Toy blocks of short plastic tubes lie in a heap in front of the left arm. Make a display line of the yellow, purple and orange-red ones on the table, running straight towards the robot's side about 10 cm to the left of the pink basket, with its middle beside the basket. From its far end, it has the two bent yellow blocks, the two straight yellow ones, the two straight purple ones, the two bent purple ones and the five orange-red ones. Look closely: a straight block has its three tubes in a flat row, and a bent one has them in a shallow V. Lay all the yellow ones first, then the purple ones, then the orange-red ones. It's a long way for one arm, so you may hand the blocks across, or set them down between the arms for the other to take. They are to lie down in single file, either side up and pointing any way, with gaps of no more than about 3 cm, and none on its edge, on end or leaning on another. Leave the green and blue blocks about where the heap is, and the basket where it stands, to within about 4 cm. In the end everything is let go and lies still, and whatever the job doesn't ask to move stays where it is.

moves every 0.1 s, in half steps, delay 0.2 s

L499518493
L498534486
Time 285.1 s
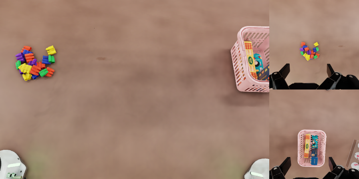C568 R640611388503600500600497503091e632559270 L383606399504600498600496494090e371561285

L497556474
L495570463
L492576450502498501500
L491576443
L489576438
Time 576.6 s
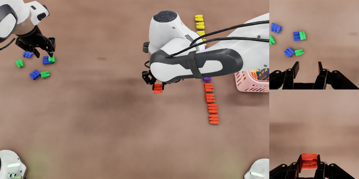C568 R529707334504598478600497502036e601572286 L409684362500600500600500500051e375556266

R573494452501496507490
R572494454501496507490
R571492456501496507490
R571492456501496507490
R570490458503496508490
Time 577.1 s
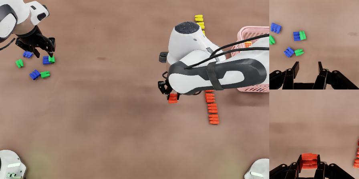C568 R546708323504597476600496501036e608565277 L409684362500600500600500500051e375556266

R570490460503498508490
R570490460503498508490
R570488460504496506490
R567488460504496506490
R566488462503496508490
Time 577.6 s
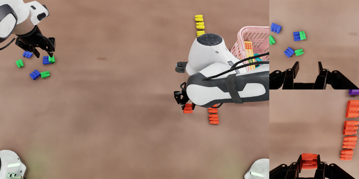C568 R561710312504596474600496500036e614560268 L409684362500600500600500500051e375556265

R564488461505496509490
R565488464505496509490
R567490465506496507490
R566490467506496507490
R564496470505496509490
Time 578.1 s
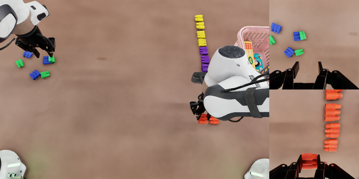C568 R574711302504596472600496499036e619557259 L409684362500600500600500500051e375556265

R558500474507496510490
R538496489507496510490
R522508501507496508490
R508516512507496508490
R498518519507496510490
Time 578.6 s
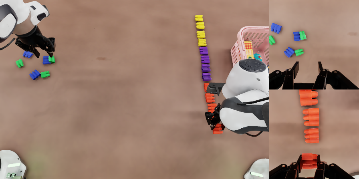C568 R587713294504596472600496499036e623556251 L409684362500600500600500500051e375556265

R491524520505496509490
R485526522503496508490
R481528522501494507490
R478528523501494507490
R476522522500494509490
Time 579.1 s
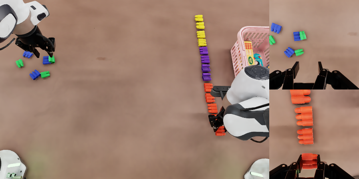C568 R590717294503597475600496499036e623556252 L409684362500600500600500500051e375556265

R477520520498496508490
R478518519498496508490
R478518519499496506490
R477516520499496506490
R476512522501494507490
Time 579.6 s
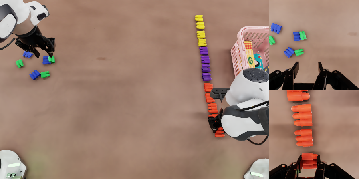C568 R590720293503597474600497499036e621557257 L409684362500600500600500500051e375556265

R476510524501494507490
R476506524501494507490
R476504524501496507490
R476504524501496507490
R475504526501496507490
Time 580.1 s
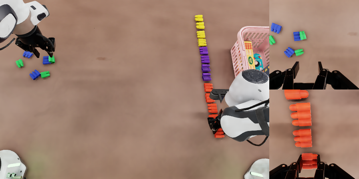C568 R590721292503596474600496499036e620557259 L409684362500600500600500500051e375556265

R476504522499496506490
R482504516
R488504508
R496502500
hold
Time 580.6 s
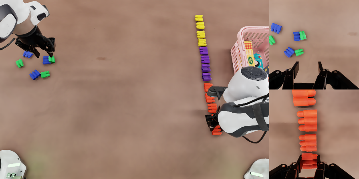C568 R587722296500597474600500501036e619558261 L409684362500600500600500500051e375556265

R502496496
R501496498
R503496499
R503496499
R503496499
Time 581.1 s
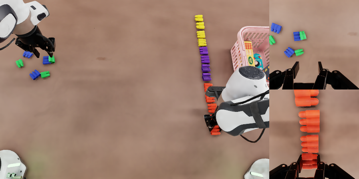C568 R587722295501596474600500501036e618558262 L409684362500600500600500500051e375556265

R503496499
R503496499
R503496499
R503496499
R503496499
R503496499
R503496499
R503496499
R503496499
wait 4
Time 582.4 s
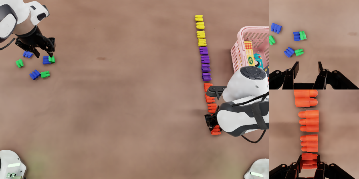C568 R587722296500597474600500501036e619558261 L409684362500600500600500500051e375556265

hold
R498502499500500500515
R498502499500500500515
R498502499500500500515
R498502499500500500508
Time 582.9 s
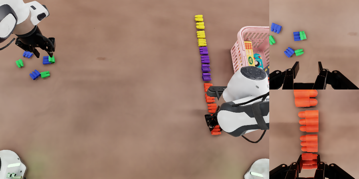C568 R587722296500597474600500501043e619558261 L409684362500600500600500500051e375556265

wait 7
R500480504
R499460511
R497428521
R497398530
R495372544
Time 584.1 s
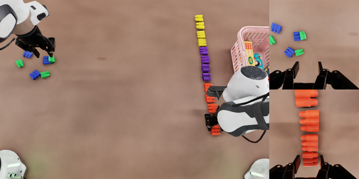C568 R586718296500596473600501501051e622557255 L409684362500600500600500500051e375556265

R497358554
R500358557
R500362557503500495500
R503374556503500495500
R503384556501502494500
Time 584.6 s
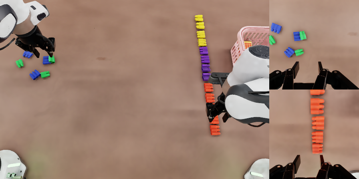C568 R581697302498597474600503501051e628556241 L409684362500600500600500500051e375556265

R504396553499502493500
R507404552500502491500
R509414548500502491500
R511420547500502491500
R518442537500502491500
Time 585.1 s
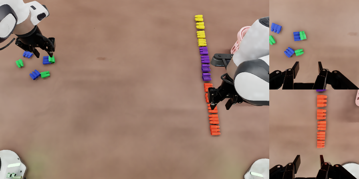C568 R577678309497597474600503501051e632557234 L409684362500600500600500500051e375556265

R524462529500502491500
R527478522500502491500
R529486518500500491500
R529488518502500492500
R523488517501502494500
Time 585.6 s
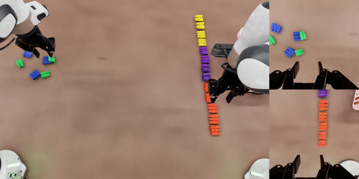C568 R576673311498597474600502501051e632557234 L409684362500600500600500500051e375556265

R514492513
R506496505
hold
hold
hold
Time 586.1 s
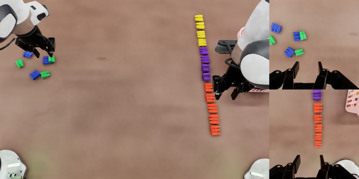C568 R580672313500597474600500500051e632557234 L409684362500600500600500500051e375556265

hold
hold
hold
hold
hold
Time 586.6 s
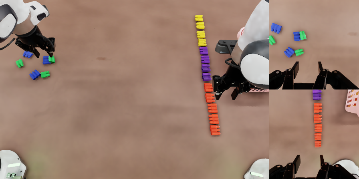C568 R580672313500597474600500500051e632557234 L409684362500600500600500500051e375556265

hold
hold
hold
hold
hold
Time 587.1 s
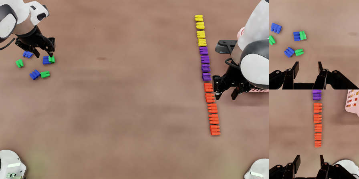C568 R580672313500597474600500500051e632557234 L409684362500600500600500500051e375556265

hold
hold
hold
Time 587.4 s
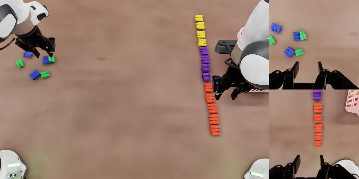C568 R579672313501597474600500501051e632557234 L409684362500600500600500500051e375556265

hold
hold
hold
hold
hold
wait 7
done
